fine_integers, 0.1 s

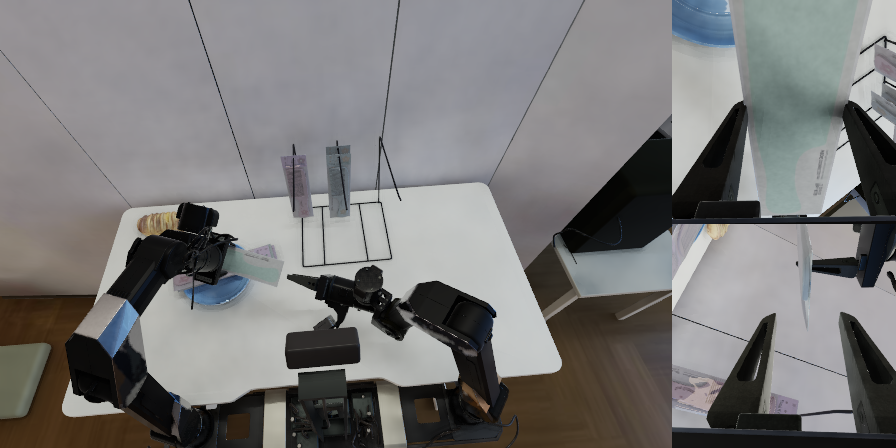R 263 61 171, 36 93 1, -44 16 88, 40. L 321 220 178, 43 -17 -89, 82 -33 47, 60. Camera -91 -18 903, 56 -3 -83, -7 -100 -2
26311,6137,17077,-1104,18747,17176,3992,32092,22011,17757,22500,15232,3795,6046

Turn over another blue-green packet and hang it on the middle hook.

26315,6116,17076,-1099,18751,17180,4000,32088,22120,17943,22392,15231,3762,1905
